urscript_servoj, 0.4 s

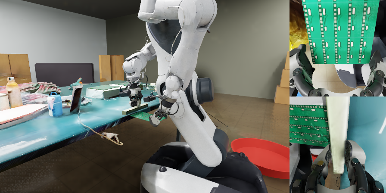R joints -30 -112 -23 -65 -17 14 68, 119 202 39, -16 7 -98, 98 -11 -17, 27. L joints 157 -65 -73 -108 77 17 -2, -49 237 -15, 41 -6 -91, -13 -99 1, 112. Camera -419 1024 316, 49 -84 -21, -86 -50 0
servoj([-0.5317, -1.9633, -0.3960, -1.1284, -0.2965, 0.2413, 1.1834]) # right
rq_move(197) # right
servoj([2.7357, -1.1406, -1.2776, -1.8836, 1.3433, 0.2896, -0.0368]) # left
rq_move(19) # left

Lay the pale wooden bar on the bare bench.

servoj([-0.4989, -1.5763, -0.2734, -1.5493, -0.2773, 0.5595, 1.1238]) # right
rq_move(226) # right
rq_move(69) # left
